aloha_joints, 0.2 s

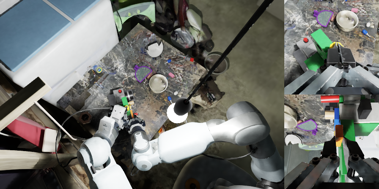R joints -107 -84 78 83 6 -17 -75, 632 -125 203, 53 -46 -71, 66 75 0, 10. L joints 117 82 -81 -46 -99 24 60, 657 -126 302, 13 -73 -67, -98 -17 0, 0. Camera 483 17 1099, 17 -28 -94, -85 -53 0
[2.048, 1.434, -1.421, -0.802, -1.735, 0.424, 1.042, 0.00, -1.871, -1.466, 1.358, 1.446, 0.109, -0.289, -1.311, 0.11]

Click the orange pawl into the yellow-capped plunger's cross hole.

[2.048, 1.434, -1.421, -0.802, -1.735, 0.424, 1.042, 0.00, -1.870, -1.462, 1.360, 1.449, 0.111, -0.292, -1.305, 0.24]
